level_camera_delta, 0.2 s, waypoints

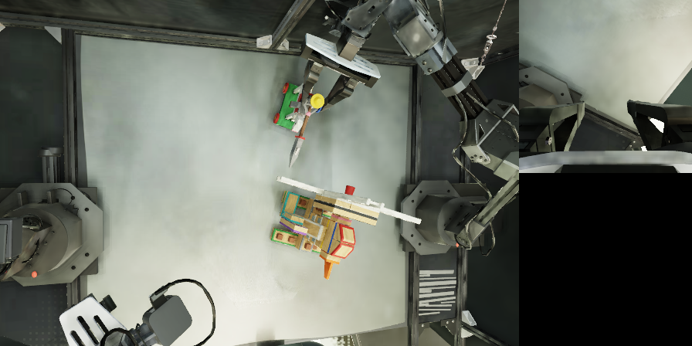R 252 563 122, -19 77 -61, -95 1 31, 37. L -108 513 -253, 1 100 -5, 51 -5 -86, 50. Camera 711, 24 97 -4, 97 -24 0

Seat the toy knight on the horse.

R500496501492499504463 L500500500500500500501
